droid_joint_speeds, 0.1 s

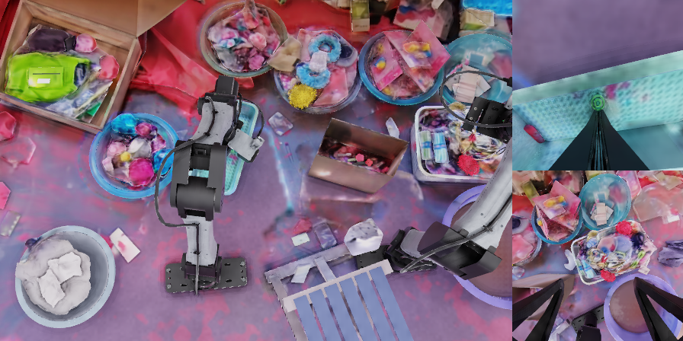R joints -39 78 98 -84 -7 -11, 233 -399 304, 42 -18 -89, -43 -90 -2, 98. L joints -12 112 73 -51 0 111, 339 169 16, 0 0 -100, -84 54 0, 5. Camera -104 140 1178, 30 -4 -95, -9 -100 1

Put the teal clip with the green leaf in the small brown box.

[0.00, 0.00, 0.00, 0.00, 0.00, 0.00, 0.00, -0.05, -0.13, 0.23, -0.36, 0.03, -0.10, 1.00]
